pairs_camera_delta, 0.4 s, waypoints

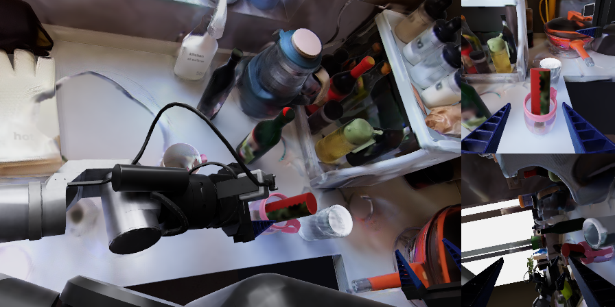R 369 185 601, -43 -87 24, -46 45 77, 96. L 73 94 607, 80 8 59, 14 94 -32, 75. Camera 709, 36 -35 -86

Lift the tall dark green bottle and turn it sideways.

R: position x=+0 y=+0 z=+0 rotation rx=-0.1 ry=+0.0 rz=+0.0 grip=+1 | L: position x=-49 y=-58 z=-29 rotation rx=+2.0 ry=-7.8 rz=-1.6 grip=+12
